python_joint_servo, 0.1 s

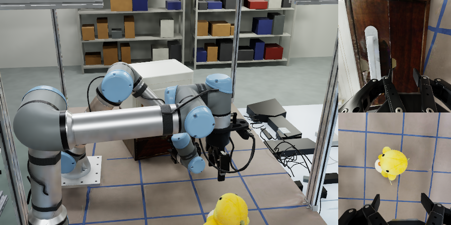R joints 93 -85 83 -90 -91 -2, 535 -220 344, 1 -2 -100, 7 -100 2, 87. L joints -97 -126 -101 -107 155 -67, 471 424 91, -26 95 -19, 5 -19 -98, 49. Camera 256 -1149 988, 12 90 -41, 99 -13 0
right.servo_j([1.623, -1.491, 1.442, -1.568, -1.589, -0.029])
right.gripper.move(0.087)
left.servo_j([-1.684, -2.194, -1.759, -1.865, 2.701, -1.169])
left.gripper.move(0.049)

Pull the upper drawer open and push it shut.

right.gripper.move(0.088)
left.servo_j([-1.675, -1.994, -1.788, -1.707, 2.604, -0.872])
left.gripper.move(0.050)
